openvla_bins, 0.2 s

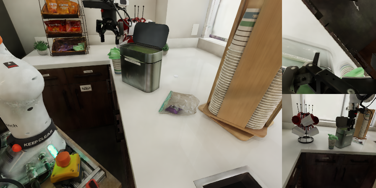R -161 -261 712, -8 89 45, -90 -26 36, 89. Camera 406, 2 -84 -54

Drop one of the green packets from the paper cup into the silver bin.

128 115 144 127 121 122 255
